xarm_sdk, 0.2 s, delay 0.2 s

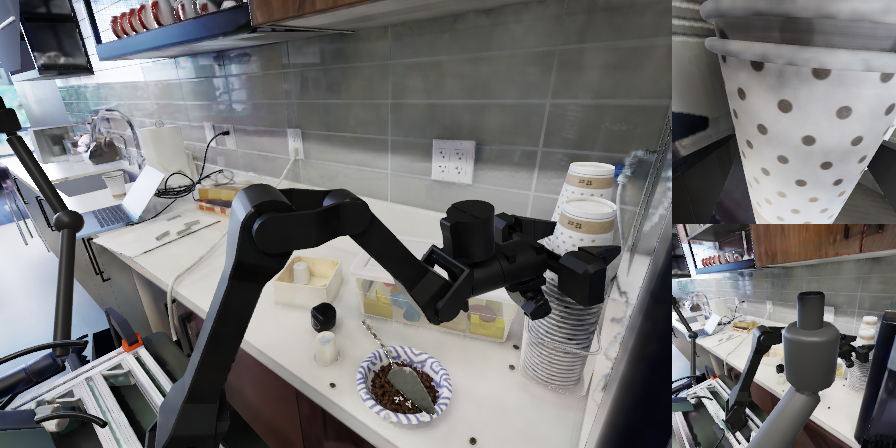R 504 -291 259, 79 -59 16, 61 79 -3, 85. Camera -52 -325 493, 68 62 -40, 66 -75 -6
arm.set_servo_cartesian([504.1, -291.3, 258.7, -10.8, 80.5, -48.0])
arm.set_gripper_position(843)

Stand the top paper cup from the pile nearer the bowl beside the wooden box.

arm.set_servo_cartesian([504.2, -291.3, 259.8, -10.6, 79.9, -47.8])
arm.set_gripper_position(687)
